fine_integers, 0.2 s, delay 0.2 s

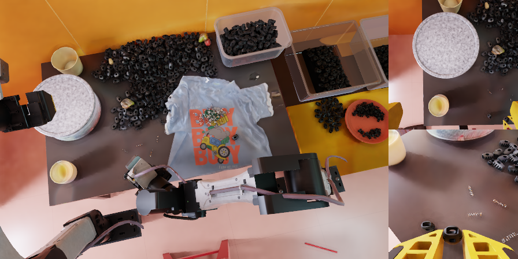R 140 181 56, 62 58 -53, 66 -75 -5, 15. L 276 350 319, 48 -1 -88, -1 -100 0, 94. Camera 19 37 834, 26 -6 -96, -20 -98 0
14023,18089,5593,-23116,-8284,-12472,1497,27606,34952,31921,30395,-128,7752,9400

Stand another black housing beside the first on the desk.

13470,17640,3584,-22563,-9528,-13034,872,27617,34952,31942,30392,-128,7768,9400
